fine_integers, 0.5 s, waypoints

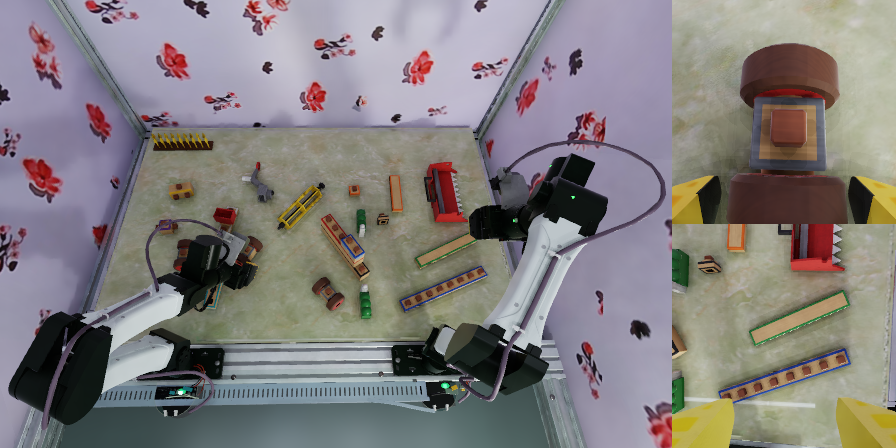R 222 -383 275, 40 10 -91, 6 -99 -8, 52. L 255 186 27, 59 -31 -74, -48 -88 -1, 66. Camera -121 -44 912, 48 -3 -88, -2 -100 2
22228,-38317,27480,-29810,-557,-6317,5225,25475,18600,2658,26985,-6873,10404,6639

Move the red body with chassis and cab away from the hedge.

27431,-33022,24820,-29847,-2412,-3826,5096,24907,18710,6156,26659,-6855,10696,6632
